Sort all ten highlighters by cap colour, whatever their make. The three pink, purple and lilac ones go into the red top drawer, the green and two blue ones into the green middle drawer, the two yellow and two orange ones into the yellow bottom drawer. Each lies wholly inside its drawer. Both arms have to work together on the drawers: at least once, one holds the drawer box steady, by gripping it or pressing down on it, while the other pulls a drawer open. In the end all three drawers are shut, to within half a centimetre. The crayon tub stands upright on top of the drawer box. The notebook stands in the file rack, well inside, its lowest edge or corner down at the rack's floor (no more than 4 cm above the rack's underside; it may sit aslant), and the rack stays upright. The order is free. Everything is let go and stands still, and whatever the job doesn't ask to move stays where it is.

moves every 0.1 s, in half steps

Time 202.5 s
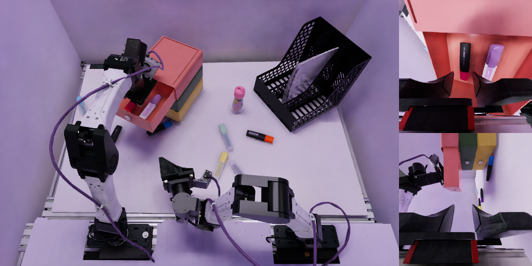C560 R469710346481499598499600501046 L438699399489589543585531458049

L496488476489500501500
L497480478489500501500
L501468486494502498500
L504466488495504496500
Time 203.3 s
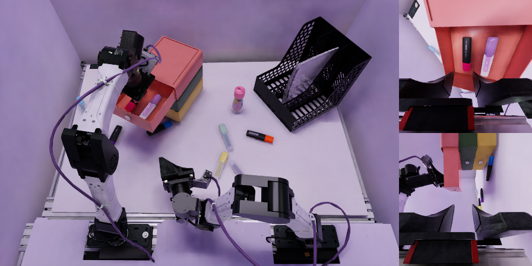C560 R469710346481499598499600501046 L438690397491590543584530455049

L484432485515506481500
L470412487531506476500
L457412474538508474500
L454424462541510473500
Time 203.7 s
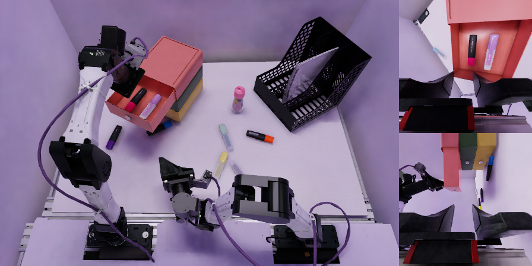C560 R469710346481499598499600501046 L433679394499584554586528458049

L461460459534514473500
L466490469528516474500
L470510480528518474500
L473518482531520473500
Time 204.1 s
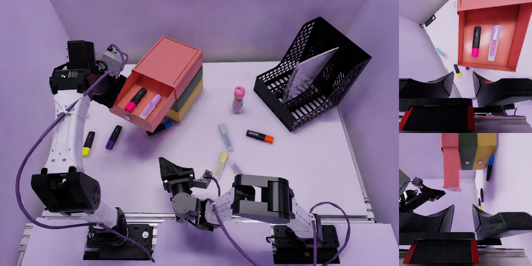C560 R469710346481499598499600501046 L425678386509577564588524459049

L467528480539518469500
L460536477547518465500
L455566483548506461500
L456590494546498457500
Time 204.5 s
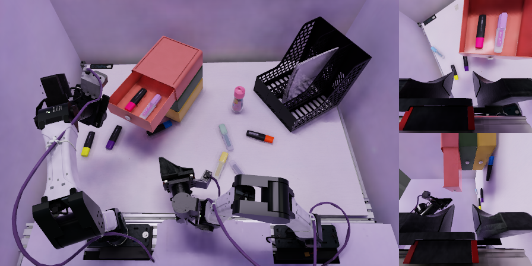C560 R469710346481499598499600501046 L415689377518564574592516464049

L471608518542494462500
L477612533538492467500
L485600542536494473500
L487588543536496477500
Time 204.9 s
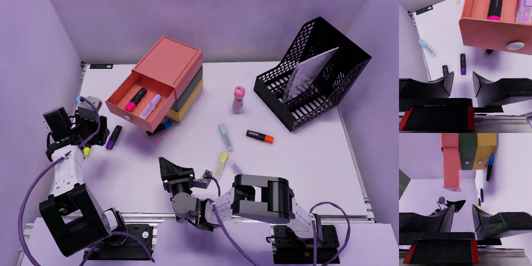C560 R469710346481499598499600501046 L412711377522553582595506471049

L487578540530498480500
L490572533526500482500
L489558527520500490500
L487552523515500497500
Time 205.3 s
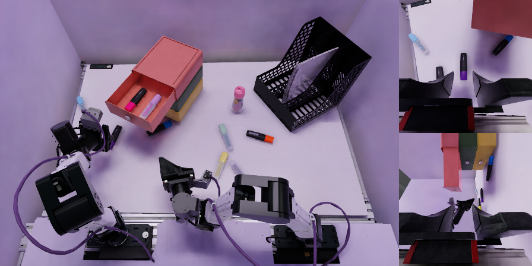C560 R469710346481499598499600501046 L410726380523547585596502473049

L493544512508500496500
L499542502499500494500
L504530495498500493500
L503520492498500493500
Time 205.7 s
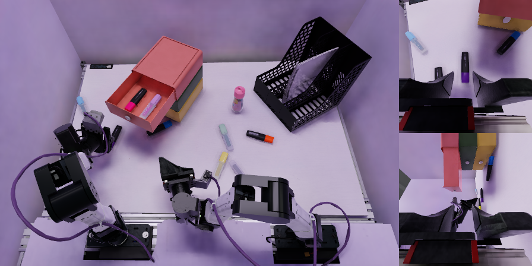C560 R469710346481499598499600501046 L409730382522546586596503473049

L505514491499500494500
L505516491498500493500
L505516491498500493500
L505516491498500493500
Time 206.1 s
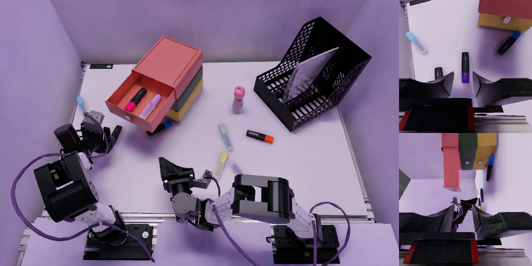C560 R469710346481499598499600501046 L409731382522546586596503473049

L506514492498500493500
L505508494498500493500
L504502498
hold
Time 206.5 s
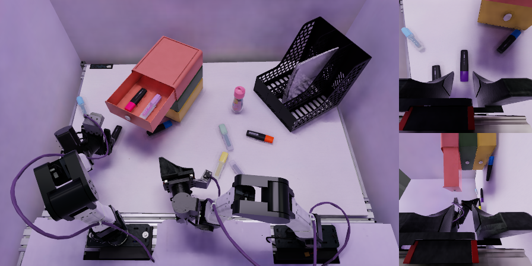C560 R469710346481499598499600501046 L409732380523546586597501474049

hold
hold
hold
hold
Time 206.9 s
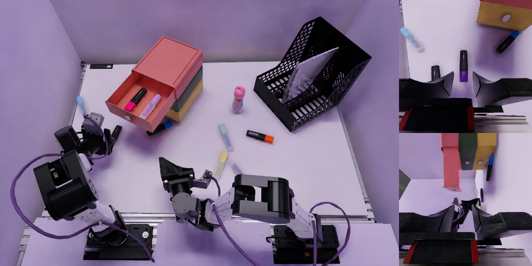C560 R469710346481499598499600501046 L410732381524546586596500474049

hold
L491504511503496502500
L486508522506490502500
L490520525506490502500
L495528526505492504500
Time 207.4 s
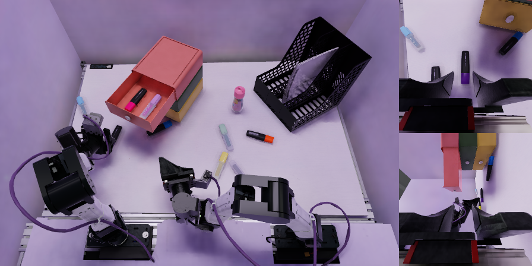C560 R469710346481499598499600501046 L409735382522544587597499476049

L501528521504496505500
L504524518502498507500
L507520511501500506500
L510518503499502504500
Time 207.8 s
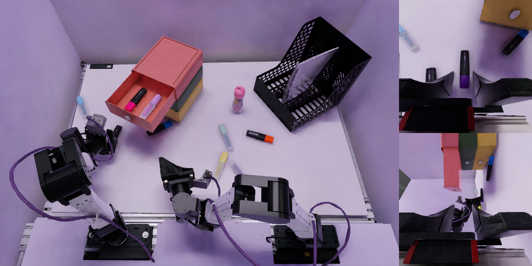C560 R469710346481499598499600501046 L410739384523544587597499475049

L507514501
L504510498
L502504501
hold
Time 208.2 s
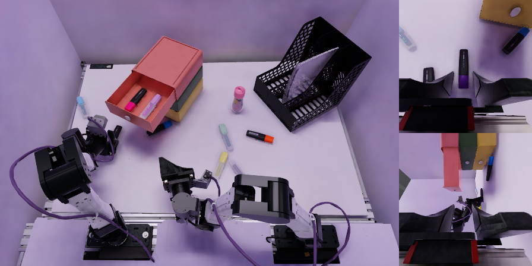C560 R469710346481499598499600501046 L410740384523545586597498475049

hold
hold
hold
hold
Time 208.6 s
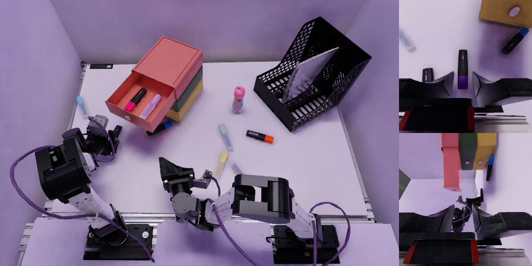C560 R469710346481499598499600501046 L411740384524545586597499474049

hold
hold
hold
hold
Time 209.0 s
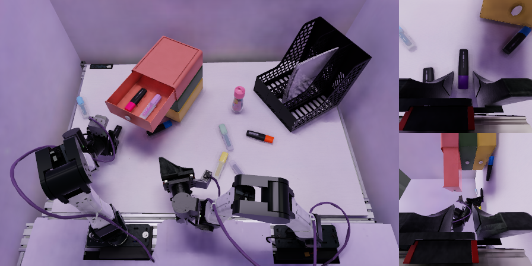C560 R469710346481499598499600501046 L410740384522545586597499475049

hold
hold
L501500498500502500460
L501500498500502500460
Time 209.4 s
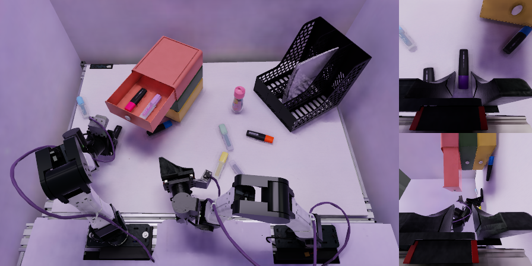C560 R469710346481499598499600501046 L410740384522545586597500475033

L501500498500502500461
L501500498498500499474
L503500500498500499474
L503500500498500499474
hold
L502498501500500497490
L505504496498502496490
L510508490495504494490
L511504489495506494490
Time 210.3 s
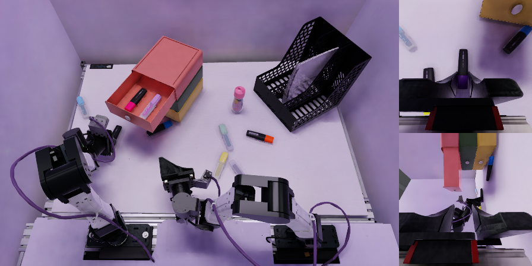C560 R469710346481499598499600501046 L410740384523545586597500474027

L514498485495508494490
L515492484495508496490
L513486483495508496490
L509478482495506496490
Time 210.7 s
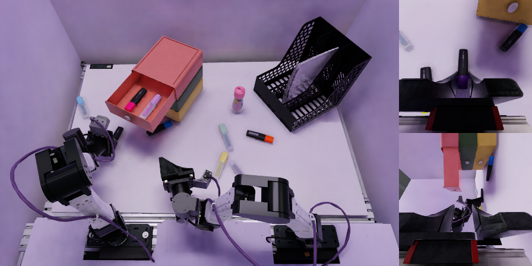C560 R469710346481499598499600501046 L412740382525547584596498472027

L506470482498506496490
L503462480500506497490
L500456480500504497490
L502440471498506496490
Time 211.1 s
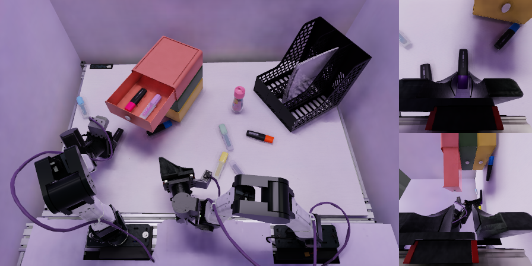C560 R469710346481499598499600501046 L413737379527549583596496471027

L504426462495508494490
L504392452499510492490
L505362448501514488490
L511338440505514486490
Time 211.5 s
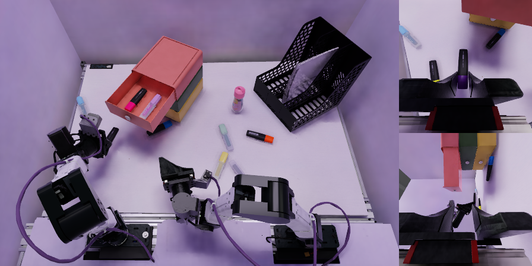C560 R469710346481499598499600501046 L412722372529549582595495470027

L520330432506516482490
L529338429496508482490
L533348432488502483490
L553360455479502491490
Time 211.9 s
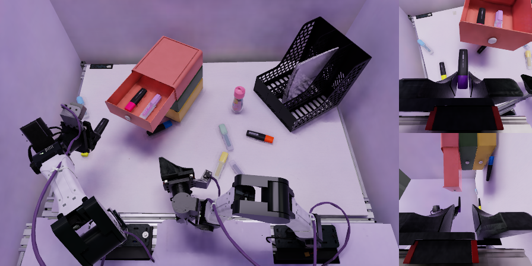C560 R469710346481499598499600501046 L412697366531546583595494468027

L565372475474502498490
L583396511469504507490
L595418538465504513490
L588450578467500517490
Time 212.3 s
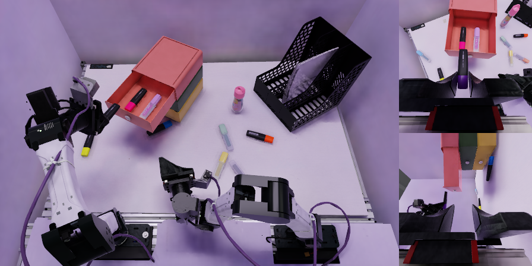C560 R469710346481499598499600501046 L427678370537555575591497458027

L579472607473498519490
L558494615484494518490
L543504614493492515490
L523510591500490510490
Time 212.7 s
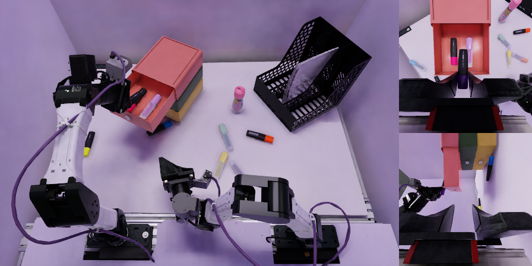C560 R469710346481499598499600501046 L441681385536568563588498452027

L518506582508490506490
L510502569512492504490
L511500561516494502490
L510504556516498499490
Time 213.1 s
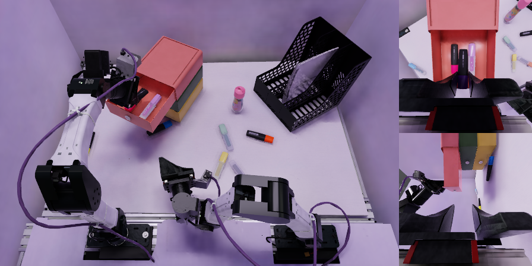C560 R469710346481499598499600501046 L444686392534570563588500452027

L511514549514498498490
L508530539510500497490
L508544529507500498490
L507544518501500498490
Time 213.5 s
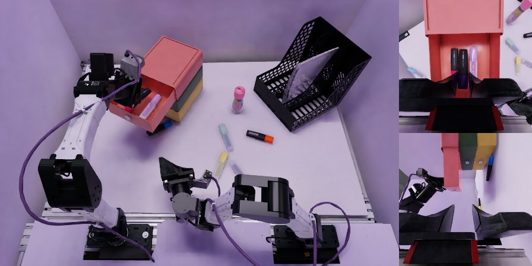C560 R469710346481499598499600501046 L445692396535569564588501452027

L505538506498500499490
L505518506
L502506507
L501500511
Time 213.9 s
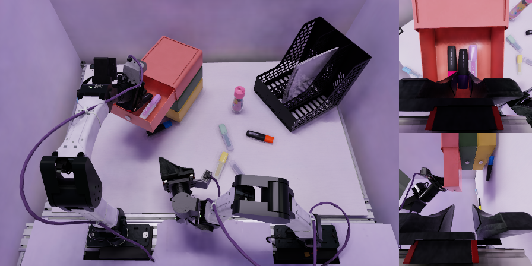C560 R469710346481499598499600501046 L445696395535570562587500451027

L501498511
L501498511
L500498510
L501498508
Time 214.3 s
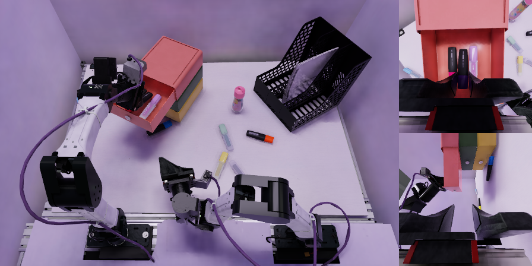C560 R469710346481499598499600501046 L445695396535569563587501451027

L501500506
hold
hold
hold
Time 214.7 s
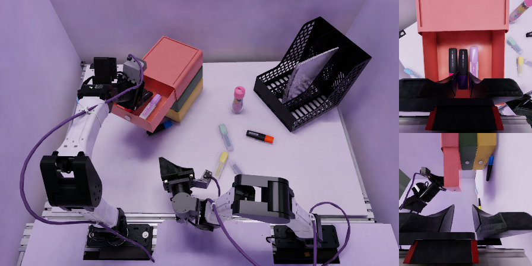C560 R469710346481499598499600501046 L445695396535569564587501451027

hold
hold
R482502504498496496500 L500500500500500500524
R467506507498492493500 L500500500500500500524
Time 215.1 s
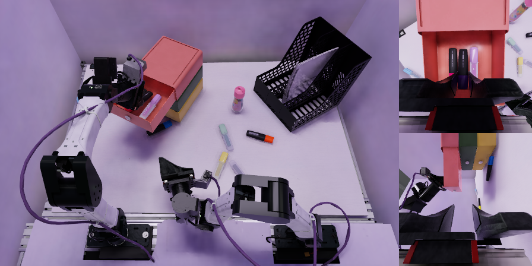C560 R469710346480499598499600501046 L445695396535568564588500452037

R435494525498494493500 L500500500500500500523
R410484542495496496500
R388478563494500498500 L504492488496506499500
R385478580491502495500 L506484476490512500500
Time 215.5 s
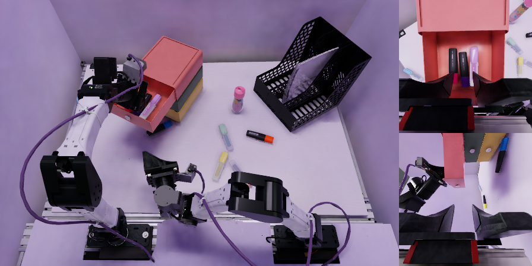C560 R455703350479499598496600500046 L446696396535569563587500452049

R401486593495504486500 L492456481490514500500
R418494593500504477500 L478422493496516499500
R442506582501502476500 L440404519507518498500
R455512571501502476500 L402408533512518494500
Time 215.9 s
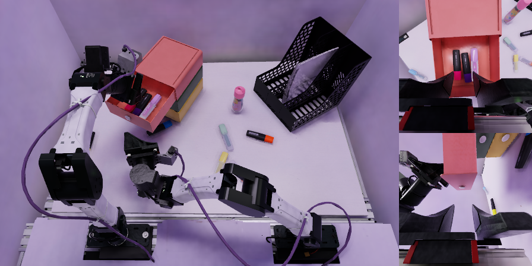C560 R442697363482499598497600501046 L441686398538569562585499448049

R468512558502500481500 L374444539512518494500
R473506548501500486500 L367470544511522493500
R480506543500500490500 L386502543505526496500
R481506541501500493500 L402518545504528498500
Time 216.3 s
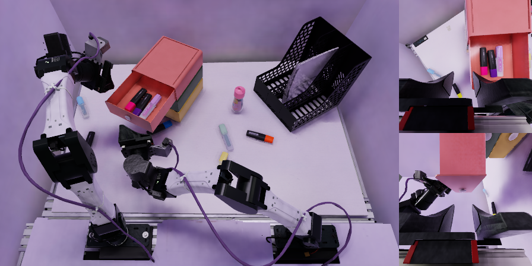C560 R438696369482499598500600501046 L418684408541566563584500446049

R484504543 L422534551510526503500
R486504547498500496500 L433544557515524507500
R493506548 L451546540514516505500
R499504550500502497500 L459538534515510507500
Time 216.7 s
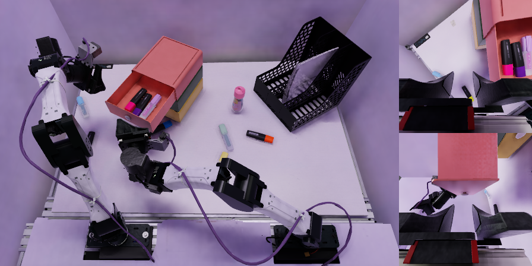C560 R436695374483499599500600501046 L407696416544567560581500441049

R508508549500504497500 L477524513509504502500
R513510548 L489522494501502498500
R516512548500506497500 L497514488
R519510547 L497502488
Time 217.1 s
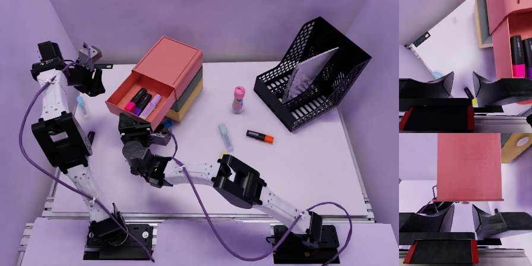C560 R438694379485498599500600502046 L406701417543567560581501441049

R519510547500506497500 L496494492
R519510547500506497500 L495490494
R522510553500508497500 L496490492
R529510560500510497500 L496490492
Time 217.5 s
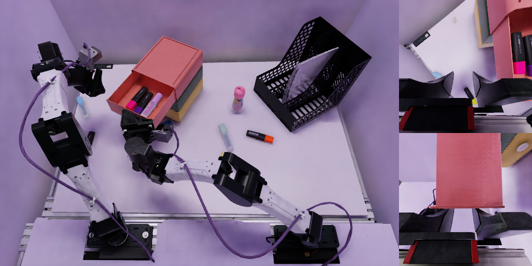C560 R439695383486498599500600502046 L405701417543567560581501441049

R535510570500512497500 L496490492
R538510575500512497500 L501490493
R540510579500512497500 L505492494
R542510580500512497500 L506492495
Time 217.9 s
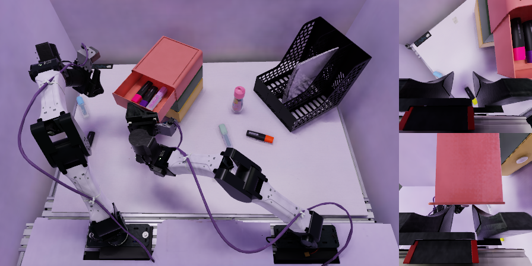C560 R443695390490498599500600502046 L404701416544566561580501441049

R543508579500514497500 L506494495
R543508579500516497500 L504494495
R541510572498514496500 L502494497
R538508565498514496500 L501494498
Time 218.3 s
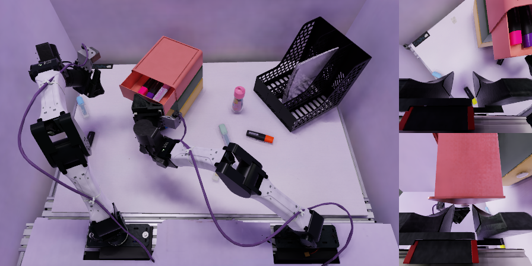C560 R447695399495498600500600502046 L405701416545566560580500440049

R538510559498512496500 L501492498
R536510558498512499500 L500492500
R537510557498512499500 L500492500
R538510559498514499500 L500494500
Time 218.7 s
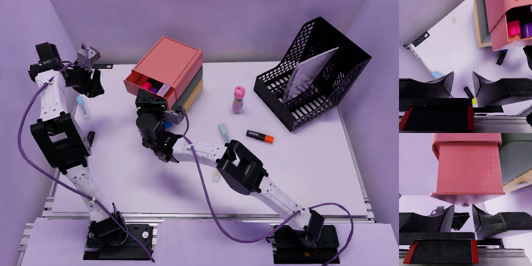C560 R450695404498499600501600501046 L405700416545566560580500440049

R540508559498514499500 L500496500
R540508559500514500500
R538502552500514503500
R535498547504512505500
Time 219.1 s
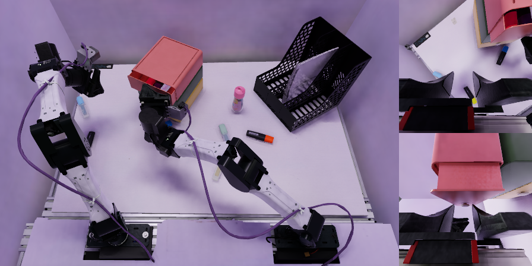C560 R453694409502499600501600501046 L405699415545566560580501440049

R529498538502510504500
R525498530502510504500
R522498524502508504500
R522498524502508504500
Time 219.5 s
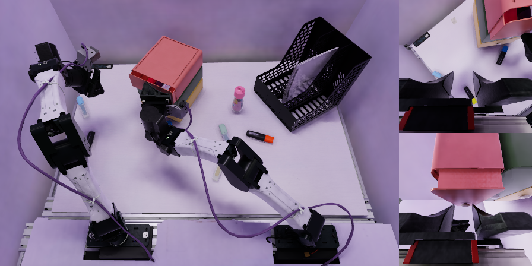C560 R454694410503498600500600502046 L405700415545566560580501440049

R522500524502508504500
R522500524502508504500
R521498522502508504500
R518500516500506503500
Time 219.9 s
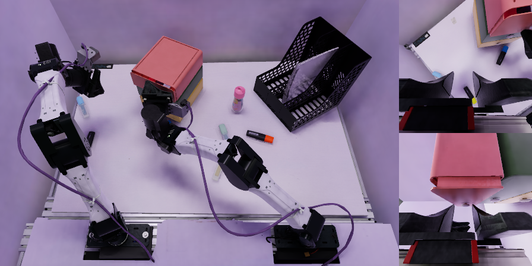C560 R455694412504498600500600502046 L405700415545566560580500440049

R511498509
R504498501
R498498496
R496498495
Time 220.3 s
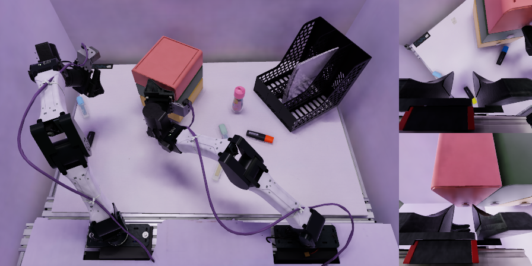C560 R457694414506498600499600502046 L405700415545566560580501440049

R495498496
R495498496
R495498496
R494500495
R494500495
R494500495
R495502496
R495500496
R497502498
R497502498
hold
R503494487502504501500 L509500505507506501500
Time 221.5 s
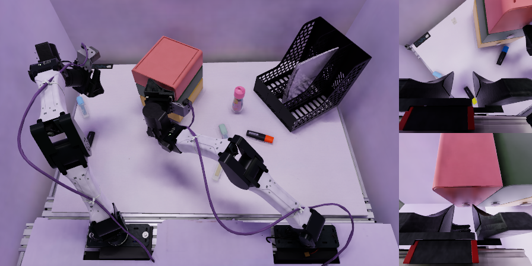C560 R457694414507498600498600502046 L405700416545566561580501440049

R510488475505510504500 L521500509513512503500
R526494447506514505500 L557520488512524501500
R543502422508516503500 L590528471511534499500
R575518399506520499500 L625542455508548496500
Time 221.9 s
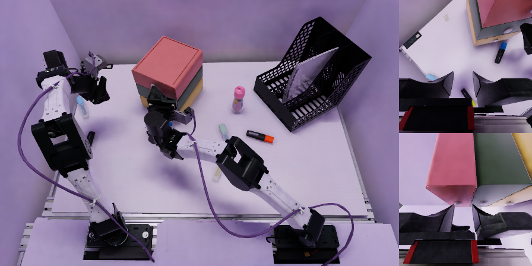C560 R461702408512499599502600501046 L412707411550566556575500434049

R600500390510522503500 L645550453509558495500
R620478413514512518500 L638564455509544502500
R627472444514502531500 L628580455509528507500
R625476485510496530500 L615574460511518509500
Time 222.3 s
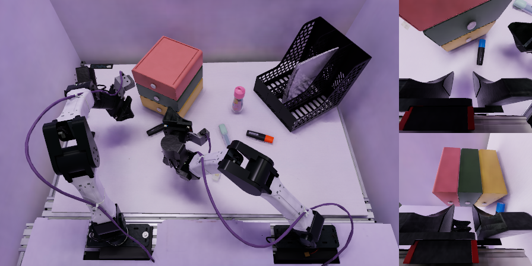C560 R477710394517498599504600502046 L435721400562567542558496419049

R616478516508494529500 L600560476514514508500
R601478540507498521500 L572544498515508507500
R585482543506498512500 L556544500510502503500
R559486525502500504500 L538534497504502501500
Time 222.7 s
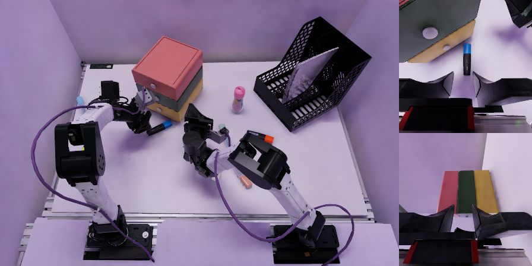C560 R494713401521499598499600502046 L449730395564567538552499414049

R543490510501500498500 L529524492501504498500
R524482501 L516508499
R511476496 L509504502
R505472494 L504502501
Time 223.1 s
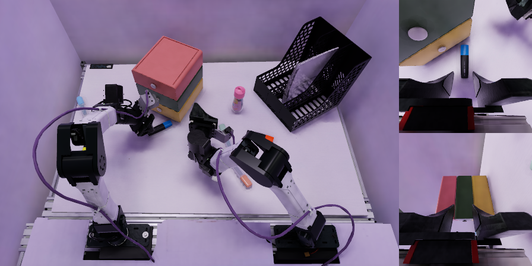C560 R497714402522499598500600501046 L451732394565566538551500414049

R503472492 L504502501
R503472492 L506502499
R503472492 L504502498
R502474494 L504502498
